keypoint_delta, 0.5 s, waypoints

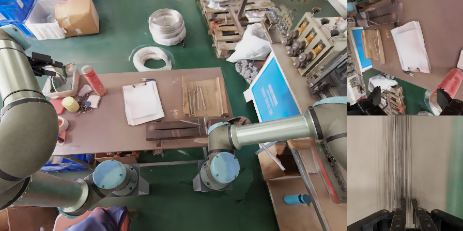R 952 1015 227, -1 100 7, -100 0 -9, 11. L -508 554 518, 64 70 30, -75 66 7, 88. Camera 935, 0 89 46, 100 0 0

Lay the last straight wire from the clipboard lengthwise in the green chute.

R499427500505501501496501500 L500500500
